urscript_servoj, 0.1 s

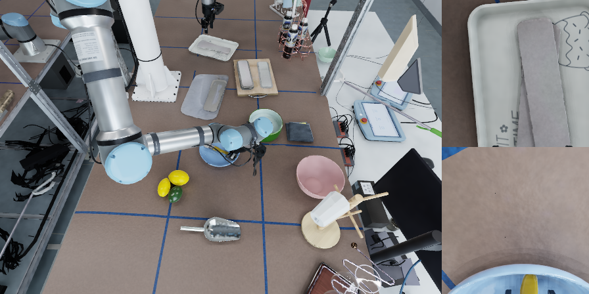R joints 56 -78 84 -83 147 54, 444 -490 31, -39 17 -91, -41 -91 0, 40. L joints -30 -75 -126 -111 -110 -43, 273 438 116, 0 0 -100, -43 -90 0, 68. Camera 431 -1119 1007, -3 56 -83, 100 5 0
servoj([0.9833, -1.3654, 1.4674, -1.4556, 2.5634, 0.9503]) # right
rq_move(138) # right
servoj([-0.5228, -1.3141, -2.2022, -1.9393, -1.9193, -0.7555]) # left
rq_move(56) # left

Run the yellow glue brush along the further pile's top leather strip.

servoj([0.9770, -1.3659, 1.4635, -1.4463, 2.5617, 0.9573]) # right
rq_move(139) # right
